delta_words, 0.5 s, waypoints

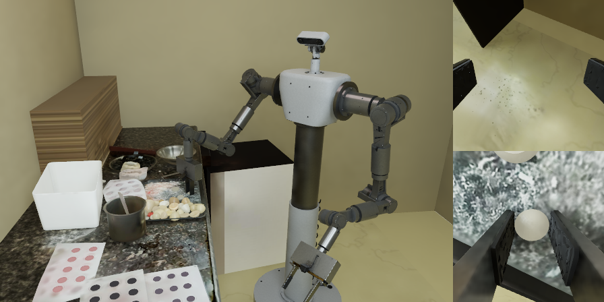R -188 853 1735, 0 100 0, -64 0 77, 28. L 253 954 1110, -58 66 -48, -64 1 77, 94. Base. Camera 872, 0 34 94, 100 0 0

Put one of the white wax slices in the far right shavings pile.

R left 6 up 27 away 3 tipaway 0 close 7 L right 0 tipaway 0 B500500500
